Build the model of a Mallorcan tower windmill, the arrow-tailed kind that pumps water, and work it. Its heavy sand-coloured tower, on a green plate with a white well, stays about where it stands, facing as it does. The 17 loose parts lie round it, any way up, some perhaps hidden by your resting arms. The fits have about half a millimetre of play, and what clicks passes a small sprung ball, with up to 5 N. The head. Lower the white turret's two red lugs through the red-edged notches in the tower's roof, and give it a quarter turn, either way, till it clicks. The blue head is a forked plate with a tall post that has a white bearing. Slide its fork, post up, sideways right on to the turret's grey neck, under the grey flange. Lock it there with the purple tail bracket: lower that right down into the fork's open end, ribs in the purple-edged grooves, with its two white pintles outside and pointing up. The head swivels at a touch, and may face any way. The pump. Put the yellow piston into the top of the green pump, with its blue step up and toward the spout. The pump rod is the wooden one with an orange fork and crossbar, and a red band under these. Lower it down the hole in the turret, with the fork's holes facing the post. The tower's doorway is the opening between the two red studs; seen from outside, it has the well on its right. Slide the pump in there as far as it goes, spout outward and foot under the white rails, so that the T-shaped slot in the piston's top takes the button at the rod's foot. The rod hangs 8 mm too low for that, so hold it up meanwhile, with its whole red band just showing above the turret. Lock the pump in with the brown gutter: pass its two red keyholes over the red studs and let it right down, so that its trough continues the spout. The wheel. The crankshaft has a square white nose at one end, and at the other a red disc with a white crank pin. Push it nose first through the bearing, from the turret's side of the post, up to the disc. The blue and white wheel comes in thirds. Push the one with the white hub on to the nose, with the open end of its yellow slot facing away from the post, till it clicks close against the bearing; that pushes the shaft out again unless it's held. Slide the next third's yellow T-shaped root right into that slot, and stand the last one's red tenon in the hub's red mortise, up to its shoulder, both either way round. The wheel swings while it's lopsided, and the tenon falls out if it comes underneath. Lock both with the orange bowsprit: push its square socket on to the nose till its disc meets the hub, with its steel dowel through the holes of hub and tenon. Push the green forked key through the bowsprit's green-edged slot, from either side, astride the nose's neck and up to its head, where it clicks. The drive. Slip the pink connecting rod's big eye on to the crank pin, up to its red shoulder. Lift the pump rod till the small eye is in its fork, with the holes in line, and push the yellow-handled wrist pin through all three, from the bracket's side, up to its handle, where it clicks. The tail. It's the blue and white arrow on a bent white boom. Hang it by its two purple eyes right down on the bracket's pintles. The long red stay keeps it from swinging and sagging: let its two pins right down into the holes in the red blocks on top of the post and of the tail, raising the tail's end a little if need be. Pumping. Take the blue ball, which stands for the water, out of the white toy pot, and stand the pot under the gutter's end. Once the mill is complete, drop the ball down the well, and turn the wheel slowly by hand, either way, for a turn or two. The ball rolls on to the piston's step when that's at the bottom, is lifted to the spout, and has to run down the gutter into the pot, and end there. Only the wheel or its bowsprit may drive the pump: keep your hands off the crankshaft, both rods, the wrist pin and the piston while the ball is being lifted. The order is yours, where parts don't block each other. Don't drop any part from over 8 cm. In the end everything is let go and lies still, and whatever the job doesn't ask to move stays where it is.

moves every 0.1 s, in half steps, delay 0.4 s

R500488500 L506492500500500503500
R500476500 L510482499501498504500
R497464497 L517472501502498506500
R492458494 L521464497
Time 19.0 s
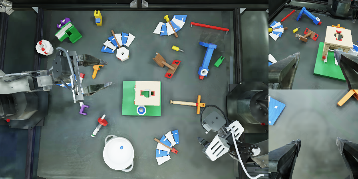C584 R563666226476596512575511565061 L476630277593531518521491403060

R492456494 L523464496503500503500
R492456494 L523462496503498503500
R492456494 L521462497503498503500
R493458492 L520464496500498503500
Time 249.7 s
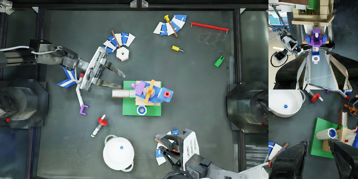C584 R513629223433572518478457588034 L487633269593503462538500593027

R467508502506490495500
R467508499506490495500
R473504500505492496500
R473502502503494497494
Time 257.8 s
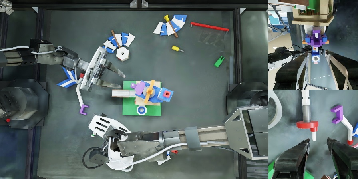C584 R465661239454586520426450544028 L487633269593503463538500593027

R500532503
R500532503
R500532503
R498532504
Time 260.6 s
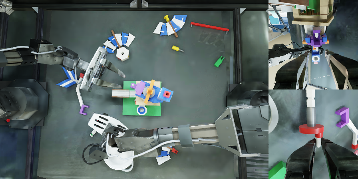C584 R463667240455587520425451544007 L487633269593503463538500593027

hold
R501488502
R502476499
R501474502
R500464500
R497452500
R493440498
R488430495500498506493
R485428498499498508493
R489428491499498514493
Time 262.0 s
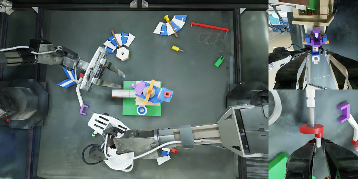C584 R465663240459589521423454544007 L487633269593503463538500593027

R505438472497494521493
R506438473497494518493
R506440476497494518494
R507440475497494518493
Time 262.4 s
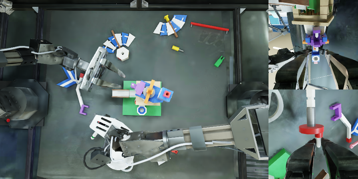C584 R467658238453586519426450544007 L487633269593503463538500593027

R507438475497494518493
R509440474497494518493
R508440472496494520493
R508442472496494520493
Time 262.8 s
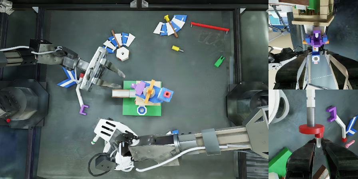C584 R469653235445582517429444543007 L487633269593503463538500593027

R507442475497494518494
R509444474497494518493 L502492493497502500500
R509444474497494518493 L502484487494504502500
R509442474497494518493 L504476483491506502500
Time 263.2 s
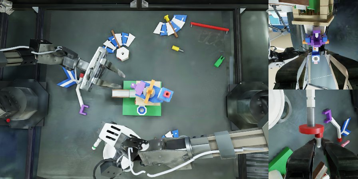C584 R471648233440579515432440542007 L487633269593503463538500593027

R509444474497494518493 L507470478493508501500
R512444474497494518493 L509468477494510500500
R510444472497494518493 L511466480494510500500
R509446474497494518493 L510466481497510500500
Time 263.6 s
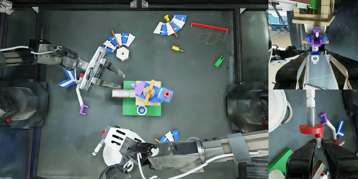C584 R473643230434574513435436541007 L487632269592504462538504593027

R510446475497494518493 L510466481497508500500
R510446475497494518493 L509466479497508500500
R512448474498494515493 L509466479494508500500
R512448474498492515493 L510466481494508500500
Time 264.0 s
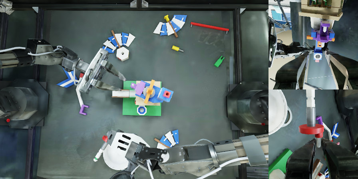C584 R475638227429569511440432541007 L487629266591503458542510590027

R512448474496494517493 L510466481494508500500
R512450474497494518493 L510464481496510498500
R513450475499494517493 L510466481497510500500
R513452475498494515493 L509464479496508501500
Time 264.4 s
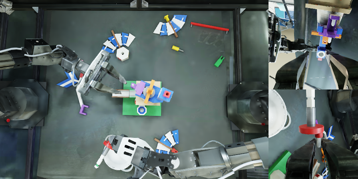C584 R478633224424564508444428541007 L488625263589503454545514588027

R512452477498494515493 L510460478494508500500
R512452477498494515493 L510460478494510500500
R512454477498494515493 L510460478494510500500
R512454477498494515493 L509458477494510500500
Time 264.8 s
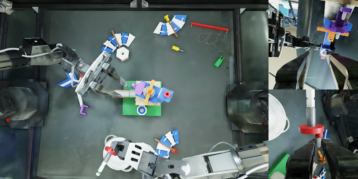C584 R480628221419558506449424541007 L489620260587503450549520585027

R513456475498494515493 L509458477494510500500
R513454475498494515493 L509458477493510501500
R511458480499494514493 L507462481494508500500
R510458481499496514493 L509462479496508498508
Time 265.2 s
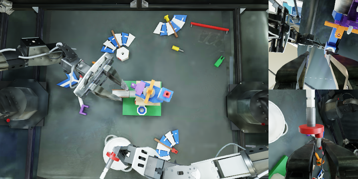C584 R482624218415552503453421541007 L490616257584502446552526581027

R511458480499496514493 L507460478494508500508
R513456478499494514493 L509458477494510500505
R514454477498494515493 L509456477494510500500
R513456478498496515493 L509456477494510500500
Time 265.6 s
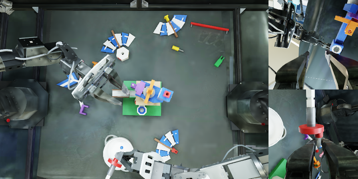C584 R484619216412547501458419540007 L490611254582501442555531578031

R514456477498494515493 L507456475493508501500
R514456477499494514493 L507456475492508499500
R513462481499496511493 L507462481494508500500
R513460481498496513493 L507462478494508500507
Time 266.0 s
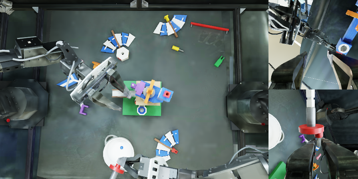C584 R486615213409541499462417541008 L491606251579500438558536573035

R513460481496496514493 L507458478494508500507
R513456481498496515493 L507456475493510498500
R514456480499496514493 L507456475493510498500
R516456478499496514493 L507456475492510499500
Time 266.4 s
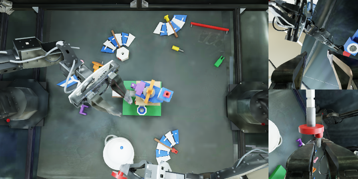C584 R488611210407536496466415540008 L492602248576499435559541569038

R516458478498496515493 L507458475493510501500
R514458480498496515493 L507456475493510501500
R510464484499496511493 L506462479496508498500
R511462485498498513493 L504462480495506497508
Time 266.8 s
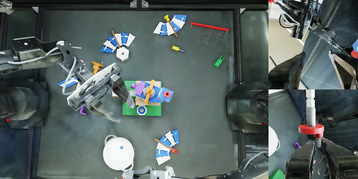C584 R490607208405530494470414541008 L492598245573497432562545565042

R514460483498498515493 L506460476492508499508
R516456478499496517493 L505456472490510501500
R517458477499496517493 L505456472492510499500
R517456480498496515493 L506460473492510499500
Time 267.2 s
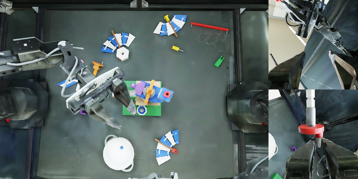C584 R492603205403525492474412541008 L493594242570496429563550559043

R517454480498496515493 L506458473490510501500
R515458481498496515493 L509462477490508501500
R515458481498496515493 L509468477490508501506
R515460481498496515493 L509472477490510501506
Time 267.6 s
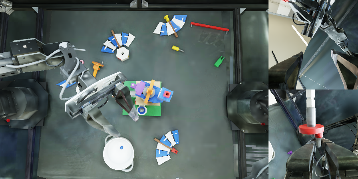C584 R495598202402516490481411542008 L494589238566493425565555553049

R517456480498496515493 L507470475490510501500
R518456479498496515493 L507472475489510502500
R517454480496496517493 L509472474489510502500
R517456480496498517493 L510472475489510502500
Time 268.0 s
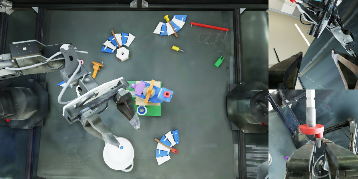C584 R497593199401510488486410542008 L494585234563491423566559546054

R515458481498498515493 L509474477490508501500
R517458480498496515493 L509476477490508501500
R517456480495496515493 L509480477489508502500
R518454481496496517493 L507480475489510502500
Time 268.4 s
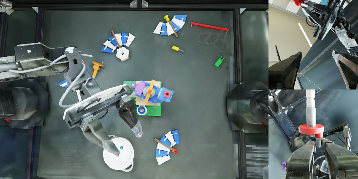C584 R500589197401503486491410543008 L495583231559488420567563540054

R518454481496496517493 L506480473489510502500
R518454481496496517493 L507480475489510502500
R518454481496498517493 L507482475489510502500
R518458481498498515493 L506480476490510501500
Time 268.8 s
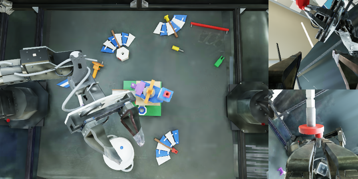C584 R502584193401496483497410544008 L496581227555485418567567532054

R514464485496498511493 L509482471486512502500
R508472493497498508493 L510484465484514503500
R506474498495500507493 L510484462483514504500
R504478499497500505493 L508484461483514504500
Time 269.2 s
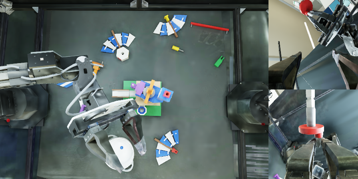C584 R505580190402489482502410544008 L497580224551481416567570525054

R504478499497500505493 L508484472487510503500
R503480497 L506486471487512503500
R503480497 L509486471486512502500
R500484497 L508488464483514504500
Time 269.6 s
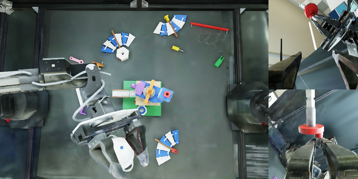C584 R505579190403487481503411545008 L498580219546476414566574515054

R502490499 L507488462483516504500
R500494500 L506486471487512503500
R500496500 L505488472487510503500
L508488469484512503500
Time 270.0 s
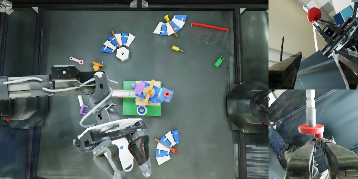C584 R506577190403486481504411545008 L499580214540470413563577503054

L508490464483514504500
L507488462483516504500
L503486470486512502500
L505488475489510502500
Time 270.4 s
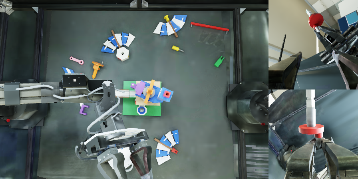C584 R506576190403485481505411546008 L500580210536466413561579494054

L505488475489510502500
L505488475487510503500
L503488473487510503500
L503488476489510502500
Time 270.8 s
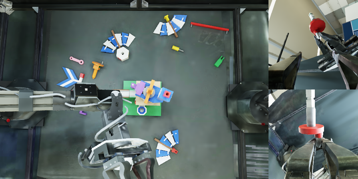C584 R506576190403485481505411546008 L501581205531459414557580482054

L502488477490508501500
L501488480492508499500
L501484483494506500500
L500486484494506500500
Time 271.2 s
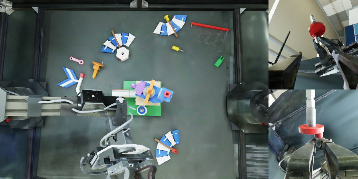C584 R506576189403485481505411546008 L502582202528456415553581475054

L500488484493506501500
L500486484492506499500
L500486484492506499500
L499486487494506500500
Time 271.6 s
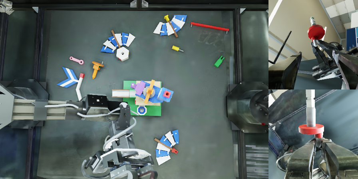C584 R506576189403485481505411546008 L503582199526453416551581470054

L499486487494506500500
L498484486494506500500
L500486484494506500500
L498486486494506500500
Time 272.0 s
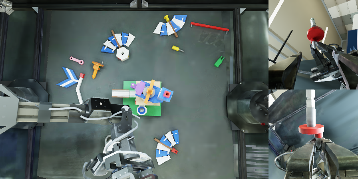C584 R506576189403485481505411546008 L503583197524450417549580466054

L498486486494504500500
L499486487494504500500
L498486486494506500500
L498486486494506500500
